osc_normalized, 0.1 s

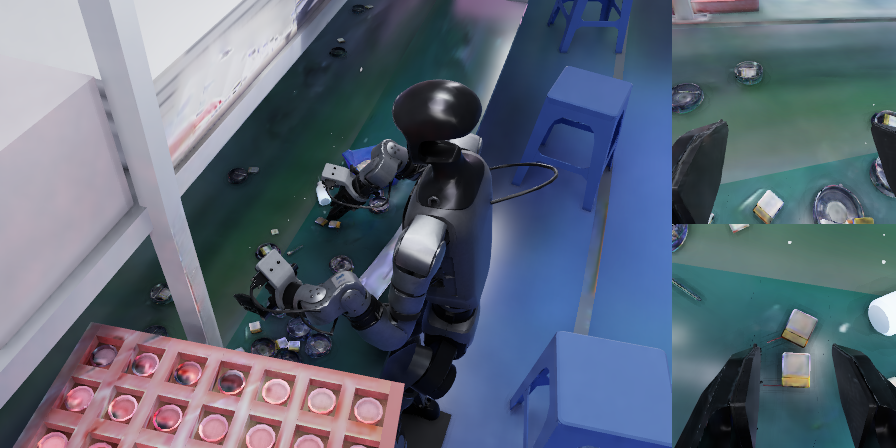R 264 -105 51, 61 11 -78, 18 -98 0, 40. L 297 215 132, 92 -25 -32, -23 -97 8, 80. Camera -136 872 1047, 26 -66 -70, -93 -37 0

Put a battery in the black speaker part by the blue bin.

[-0.002, -0.013, 0.001, -0.006, -0.001, -0.014, 0.02, 0.000, 0.000, 0.000, 0.000, 0.000, 0.000, -1.00]
